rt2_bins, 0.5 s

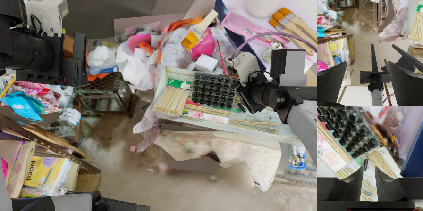R 382 -155 102, 49 36 -79, 73 -66 15, 25. L 272 280 310, 49 2 -87, 2 -100 -1, 87. Camera 58 0 716, 39 14 -91, 17 -98 -8

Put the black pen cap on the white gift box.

0 128 128 128 127 129 128 182 128 128 128 128 128 128 0
